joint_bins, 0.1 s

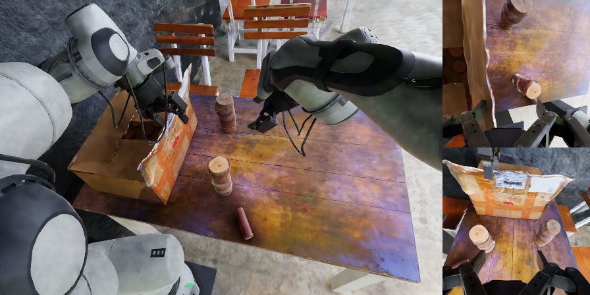R joints 42 -5 -9 -130 53 142 -100, 464 103 330, 10 67 -74, 99 0 13, 87. L joints 21 -23 -4 -137 -20 105 24, 398 325 332, -2 -33 -94, 0 -94 33, 87. Camera -19 -7 896, 51 25 -82, 24 -96 -14

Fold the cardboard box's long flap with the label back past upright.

128 128 128 128 128 128 128 255 127 128 125 128 129 130 125 255
